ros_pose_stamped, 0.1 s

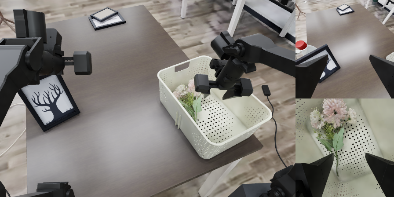R 332 -182 133, 15 10 -98, -6 -99 -11, 67. L 349 302 287, 75 -2 -67, -2 -100 0, 86. Camera -126 72 682, 64 -2 -77, -4 -100 -1
right_pose: {position: {x: 0.3323, y: -0.1825, z: 0.1328}, orientation: {x: -0.995, y: 0.033, z: -0.073, w: 0.051}}
right_gripper: {position: 0.0667}
left_pose: {position: {x: 0.3485, y: 0.3024, z: 0.2865}, orientation: {x: 0.913, y: -0.010, z: 0.409, w: 0.006}}
left_gripper: {position: 0.0860}

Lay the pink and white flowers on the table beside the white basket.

right_pose: {position: {x: 0.3509, y: -0.1481, z: 0.0948}, orientation: {x: -0.996, y: 0.044, z: -0.016, w: 0.082}}
left_pose: {position: {x: 0.3485, y: 0.3024, z: 0.2867}, orientation: {x: 0.912, y: -0.010, z: 0.409, w: 0.006}}
